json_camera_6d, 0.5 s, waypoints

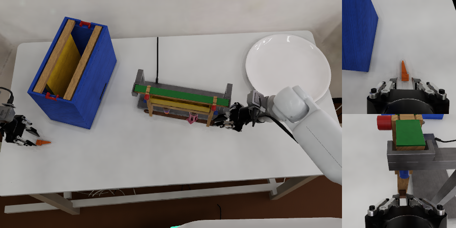R 147 30 1107, -61 20 77, 20 -90 39, 15. L -460 89 1115, 26 42 87, -14 91 -39, 34. Camera 1081, 0 -40 -91
{"right": {"position": [0.147, 0.030, 1.107], "rotation": [-0.766, -0.395, -0.508, 0.201, -0.897, 0.394], "gripper": 0.015}, "left": {"position": [-0.460, 0.089, 1.115], "rotation": [0.957, 0.018, -0.290, -0.137, 0.908, -0.395], "gripper": 0.034}}

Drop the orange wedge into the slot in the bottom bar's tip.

{"right": {"position": [0.147, 0.029, 1.107], "rotation": [-0.766, -0.395, -0.507, 0.202, -0.897, 0.393], "gripper": 0.000}, "left": {"position": [-0.457, 0.095, 1.126], "rotation": [0.957, 0.018, -0.291, -0.137, 0.908, -0.396], "gripper": 0.034}}
